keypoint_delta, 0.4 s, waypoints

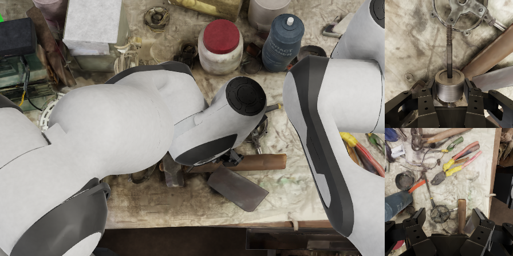R 255 953 345, 1 100 1, 0 1 -100, 72. L 35 1169 307, -15 99 -1, 71 11 -69, 41. Camera 1244, 0 96 29, 100 0 0

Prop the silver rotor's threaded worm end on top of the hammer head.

R478627545467500468490497515 L479488437482496532527504449
